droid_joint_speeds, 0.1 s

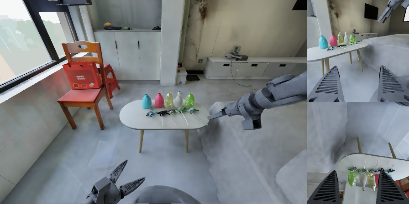R joints -33 -82 -13 -115 -71 58 31, 555 -341 261, 56 11 -82, -20 98 0, 119. L joints 95 19 -4 -101 -9 -22 -36, 343 125 90, 74 -62 -26, -64 -76 0, 119. Base. Camera 41 23 734, 81 1 -59, 0 -100 -1

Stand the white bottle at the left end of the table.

[0.00, 0.00, 0.00, 0.00, 0.00, 0.00, 0.00, 0.01, 0.00, 0.00, 0.00, 0.00, 0.00, 0.00, 0.00, 0.01, 0.046, 0.014, 0.00]
